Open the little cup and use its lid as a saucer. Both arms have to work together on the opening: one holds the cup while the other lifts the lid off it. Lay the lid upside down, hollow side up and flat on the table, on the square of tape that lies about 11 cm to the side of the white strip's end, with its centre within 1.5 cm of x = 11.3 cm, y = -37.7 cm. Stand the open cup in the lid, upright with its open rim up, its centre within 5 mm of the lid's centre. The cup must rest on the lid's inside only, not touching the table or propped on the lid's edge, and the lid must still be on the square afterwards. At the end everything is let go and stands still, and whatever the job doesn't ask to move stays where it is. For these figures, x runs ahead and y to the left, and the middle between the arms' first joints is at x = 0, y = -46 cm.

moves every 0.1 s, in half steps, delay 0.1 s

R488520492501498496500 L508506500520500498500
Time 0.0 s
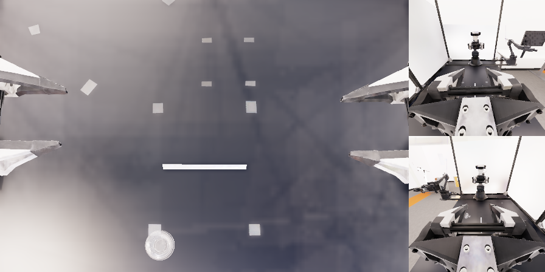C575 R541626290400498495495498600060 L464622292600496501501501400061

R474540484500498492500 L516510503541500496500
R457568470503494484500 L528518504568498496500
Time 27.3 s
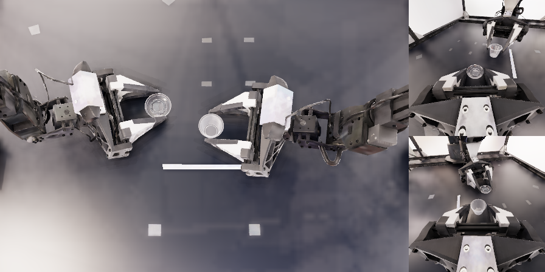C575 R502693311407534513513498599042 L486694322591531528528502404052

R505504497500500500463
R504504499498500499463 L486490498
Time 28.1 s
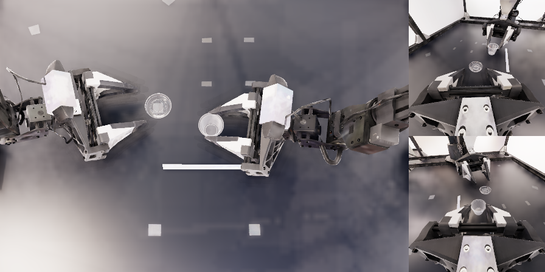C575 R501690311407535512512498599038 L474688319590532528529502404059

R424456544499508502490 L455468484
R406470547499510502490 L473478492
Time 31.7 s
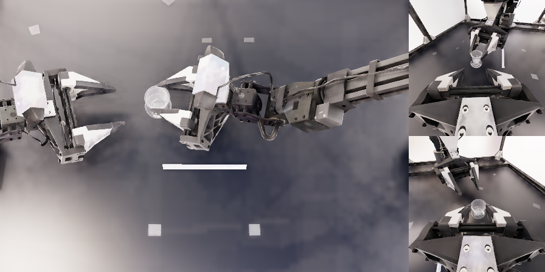C575 R479689322408534518517497598038 L468685318590531529529502404059

R494522500 L499496496
R496518501 L499494496
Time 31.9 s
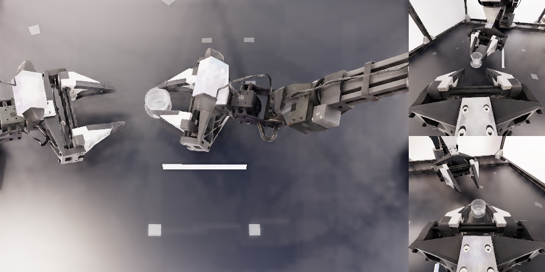C575 R479691322408535517517496598038 L468685318591531529529502404059

R496512501 L499496496
R496506501 L497496495
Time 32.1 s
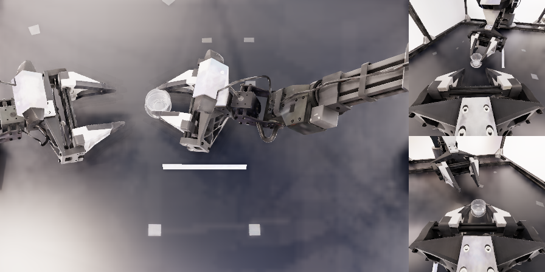C575 R479692322408534517517496598038 L468685318591531529529502404059

R496506501 L499496496
R496504501 L499496496
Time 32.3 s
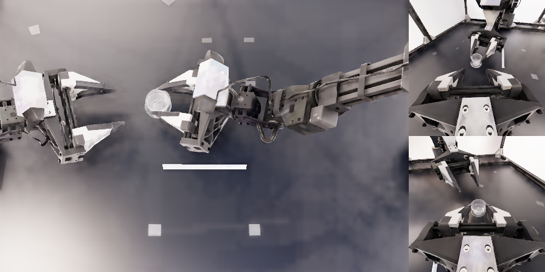C575 R479692322408534517517496598038 L468685318591531529529502404059

R496504501 L499496496
R496504501 L499496496
R496504501 L499496496
R498504501 L497496495
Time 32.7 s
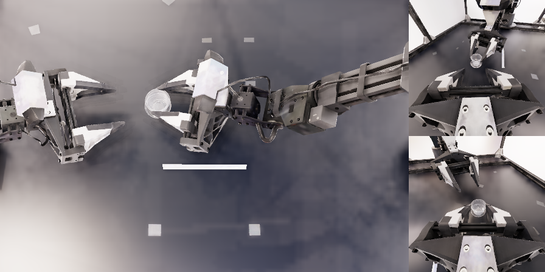C575 R479692322408534517517497598038 L468685318591531529529502404059

R498504499 L499496496
L499496496
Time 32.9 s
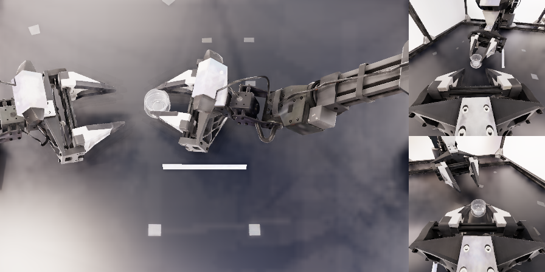C575 R478692322408534517518497598038 L468685318591531529529502404059

L499496496
L499496496
L499496496
L497496495
L497496495
L499496496
L499496496
L499496496
L499496496
L499496496
L497496495
L497496495
L499496496
L499496496
L499496496
R502500501500500500523 L497496495
R502502501500500500523 L499496496
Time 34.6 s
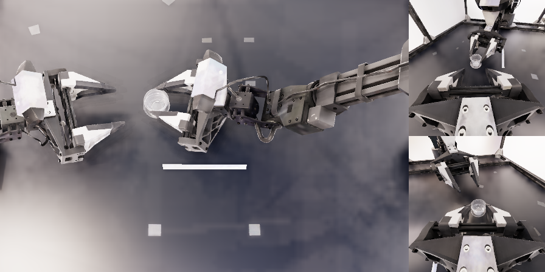C575 R478692322408534517518497598039 L468685318591531529529502404059

R500500500500500500519 L499496496
R500496500 L499496496
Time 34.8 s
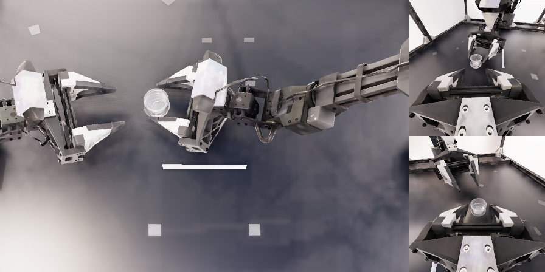C575 R478693322408535517518498598058 L468685318591531529529502404059

R499492502 L499496496
R499494502 L499496496
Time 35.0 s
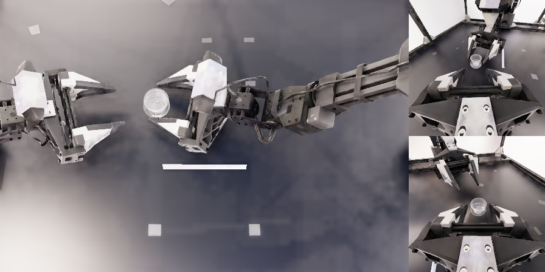C575 R479694322408535517518498598059 L468685318590532529529502404059

R500494500 L499496496
R500492500 L497496495
R500494500 L499496496
R507490498 L499496496
R514486496 L499496496
R533474495 L499496496
R545460491 L501496496
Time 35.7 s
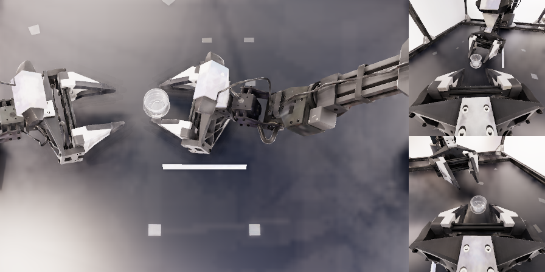C575 R480694322408536517518498598059 L468685318591531529529502404059

R558444486 L501496496
R571438486 L501496496
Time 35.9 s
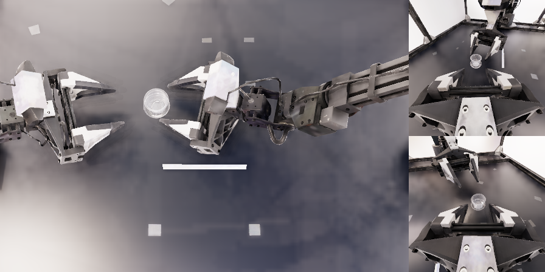C575 R485692321408536517518498598059 L468685318591531529529502404059

R567438487 L501496496
R558444488 L499496496
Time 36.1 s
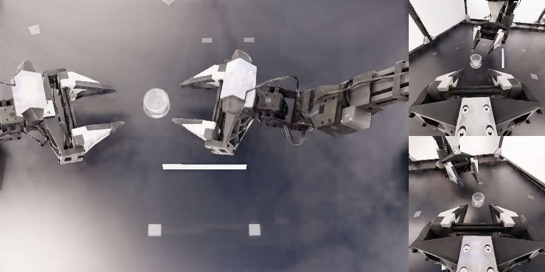C575 R491687320408535517518497598059 L468685318591531529529502404059

R536464492 L499496496
R516480495 L499496496
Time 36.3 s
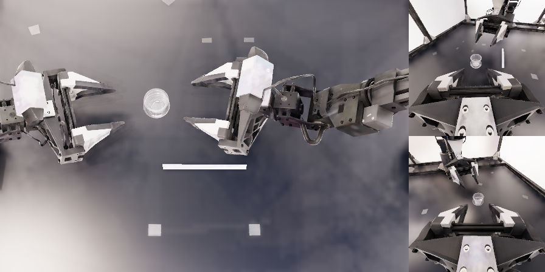C575 R495683319408534517518497598059 L468685318591531529529502404059

R506492500 L499496496
R505496497 L501496496
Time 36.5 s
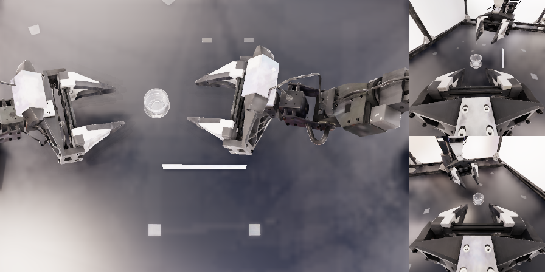C575 R496682318408534517518497598059 L468685318591531529529502404059

R505496497 L501496496
R502492499 L501496496
R504494499 L499496496
R504494499 L499496496
R502494499 L499498496
R502492499 L501496496
R502492501 L501496496
R502492501 L501496496
R502490499 L499498496
R502494499 L499496496
R502492499 L501496496
R502492499 L499498496
R504494499 L499498496
R502492499 L499498496
R502492499 L501496498
R502492501 L501498496
R502494499 L501498496
R502492499 L499498496
R502492499 L501498496
R502492499 L501498496
R502494499 L502496499
R502494499
R501494498 L499498496
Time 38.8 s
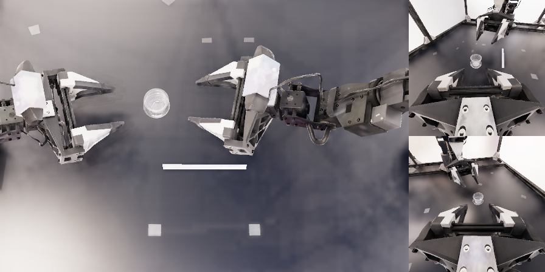C575 R496682318408535517518497598059 L468684318591531529529502404059

R500494500 L499498496
L501496496
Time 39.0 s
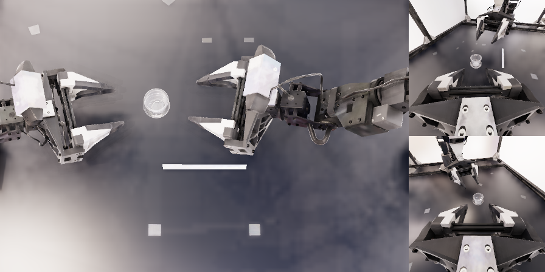C575 R496681318408534517518497598059 L468684318591531529529502404059

L501498496
L499498496
